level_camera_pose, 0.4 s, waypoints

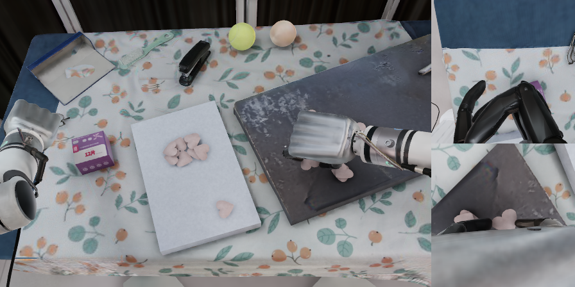R 129 667 346, -2 100 -2, -95 -2 32, 30, tips -13 96 120, -24 123 139, -27 82 85, -45 82 84, -55 84 61. L -387 635 366, -12 99 -13, 6 13 99, 53, tips 31 87 124, 48 130 135, 39 81 78, 58 80 75, 65 81 53. Camera 740, -6 86 51, 100 7 0
R532667337498600498405498532030t500500500i500500500m500500500r500500500l500500500 L403659341488599487506513599053t500500500i500500500m500500500r500500500l500500500

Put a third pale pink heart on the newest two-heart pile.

R545668336498600499405498532014t500500501 L403659341488598487506513599055i500499500
